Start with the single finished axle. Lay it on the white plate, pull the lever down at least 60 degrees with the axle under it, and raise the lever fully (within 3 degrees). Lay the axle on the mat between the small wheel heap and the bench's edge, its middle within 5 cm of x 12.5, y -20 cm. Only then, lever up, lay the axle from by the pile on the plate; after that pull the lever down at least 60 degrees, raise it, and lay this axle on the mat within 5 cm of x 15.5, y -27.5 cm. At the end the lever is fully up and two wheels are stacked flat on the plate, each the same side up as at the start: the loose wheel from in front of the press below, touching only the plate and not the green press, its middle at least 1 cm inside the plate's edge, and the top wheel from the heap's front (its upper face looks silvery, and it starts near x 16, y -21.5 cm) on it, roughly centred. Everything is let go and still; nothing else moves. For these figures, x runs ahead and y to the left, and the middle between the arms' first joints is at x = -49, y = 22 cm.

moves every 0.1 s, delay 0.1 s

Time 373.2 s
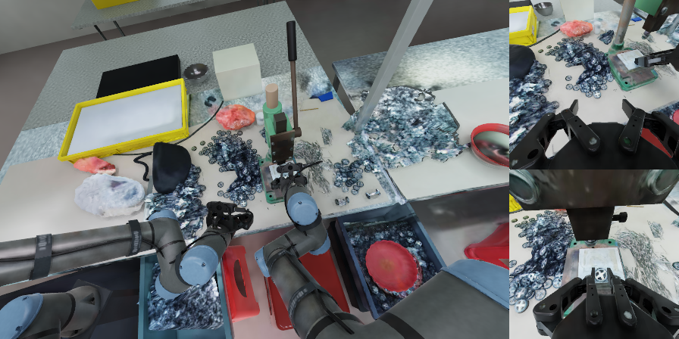C561 R508685348491572569599500513027 L462674311510574567599500485087

R500503503
R499502502500500500540
R500502501500500500540
R500500500500500500540
R500500500500500500540
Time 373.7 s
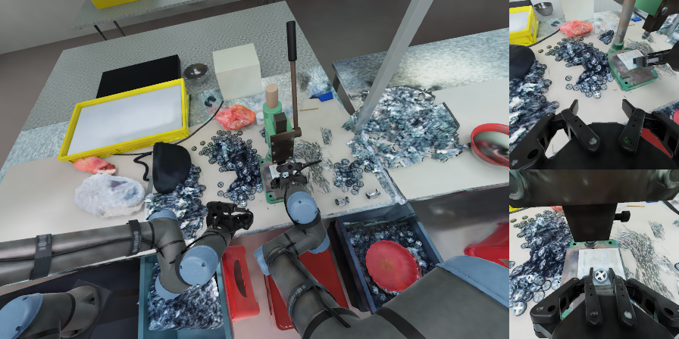C561 R508686349491572569599500513040 L462674311510574567599500485087

R501495497500500500540
R501489493500500500529
R502486490500500500517
R501485490
R501486491
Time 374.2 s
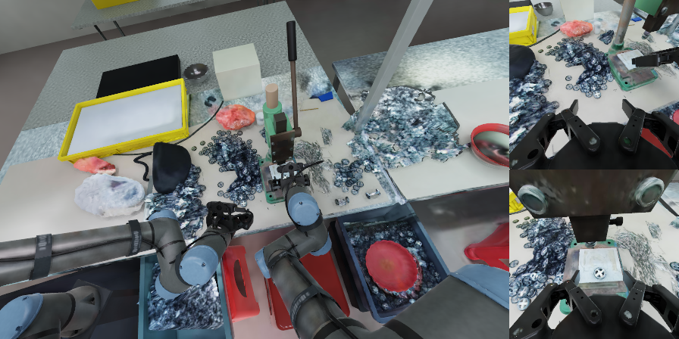C561 R509683346491572569599500513087 L462674311510574567599500485087

R501486491
R501491494
R500496497
hold
hold
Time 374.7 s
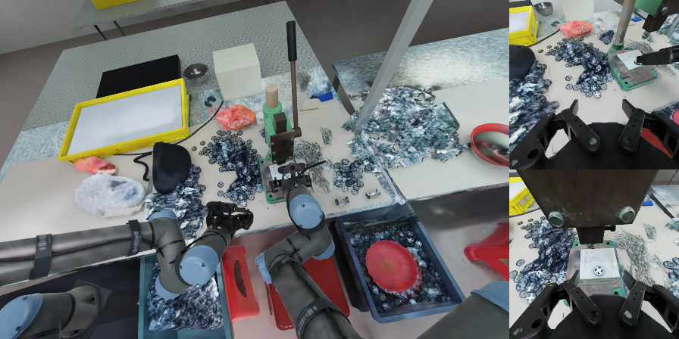C561 R509679344491572569599500513087 L462674311510574567599500485087

R499494492
R498482472500498500500
R499470448500496500500
R502465432500495500500
R505470433500496500500
R505480451500497500500
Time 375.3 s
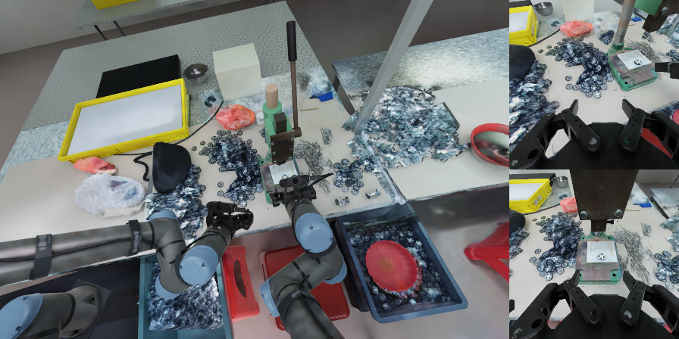C561 R509669326488572568599500517087 L462674311510574567599500485087

R503491477
R501498494
hold
hold
hold
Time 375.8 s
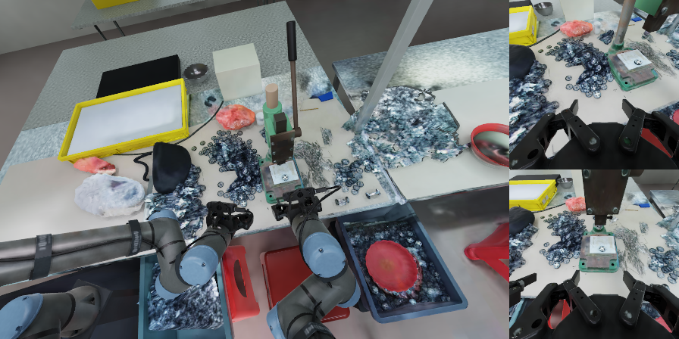C561 R510665317487572568598500519087 L462674311510574567599500485087

hold
hold
hold
hold
hold
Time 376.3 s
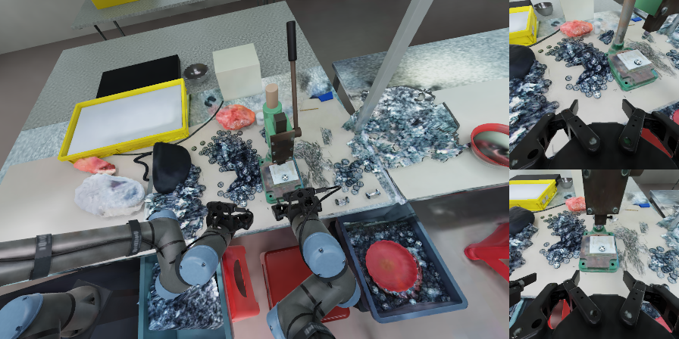C561 R511665317487572568598500519087 L462674311510574567599500485087

hold
hold
hold
hold
hold
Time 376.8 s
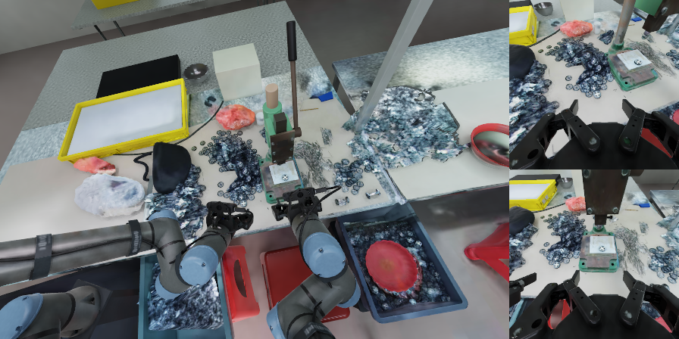C561 R511665317487572568598500519087 L462674311510574567599500485087

done
